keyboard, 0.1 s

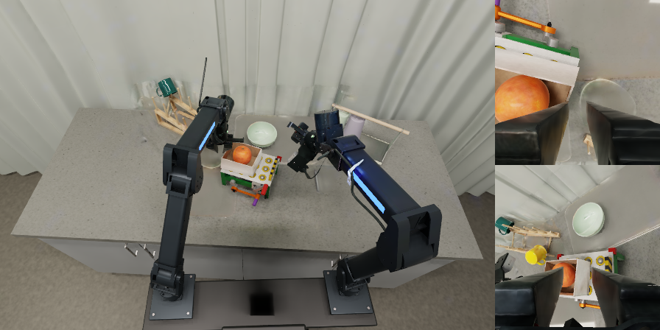R 166 694 575, -29 67 69, 78 58 -24, 30. L -100 845 633, -2 100 9, -100 -2 6, 17. Camera 1059, 0 83 56, 100 0 0

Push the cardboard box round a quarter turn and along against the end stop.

L> a4 f5 w2 i1 e5
